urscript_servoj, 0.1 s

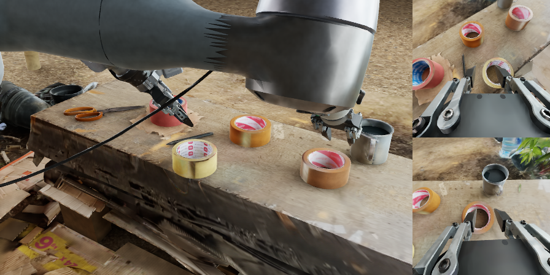R joints 12 13 -66 91 98 -27 14, 592 -458 100, 64 2 -77, 3 -100 0, 43. L joints -4 -68 58 -104 -104 34 -53, 494 -137 103, 50 -41 -76, -64 -77 0, 44. Camera -258 -671 561, 74 47 -48, 54 -84 0
servoj([0.2179, 0.2270, -1.1468, 1.5894, 1.7148, -0.4778, 0.2374]) # right
rq_move(148) # right
servoj([-0.0660, -1.1859, 1.0072, -1.8115, -1.8171, 0.5960, -0.9310]) # left
rq_move(143) # left

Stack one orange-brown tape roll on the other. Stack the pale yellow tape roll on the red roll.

servoj([0.2149, 0.2141, -1.1481, 1.5878, 1.7161, -0.4640, 0.2371]) # right
rq_move(145) # right
servoj([-0.1397, -1.1849, 1.0874, -1.8111, -1.8619, 0.5302, -0.9113]) # left
rq_move(144) # left
